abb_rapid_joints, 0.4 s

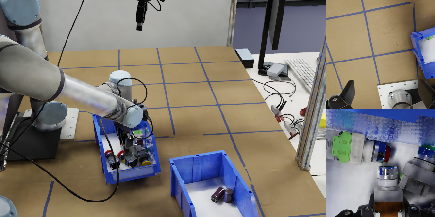R joints 132 -66 105 -130 -90 22, 336 118 49, 0 2 -100, 37 -93 -1, 37. L joints -70 -84 -79 -113 94 30, 423 408 435, -11 4 -99, -15 -99 -2, 88. Camera 374 -1120 990, 8 85 -53, 100 -9 0
T_ROB_R: MoveAbsJ [132.4,-66.4,105.4,-129.8,-90.3,21.6], vmax, fine, tool0;
T_ROB_R: g_MoveTo 36.9;
T_ROB_L: MoveAbsJ [-69.5,-84.0,-78.8,-112.5,94.2,29.5], vmax, fine, tool0;
T_ROB_L: g_MoveTo 87.6;

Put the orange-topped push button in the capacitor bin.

T_ROB_R: MoveAbsJ [131.4,-70.9,102.9,-122.8,-90.3,20.7], vmax, fine, tool0;
T_ROB_R: g_MoveTo 0.2;
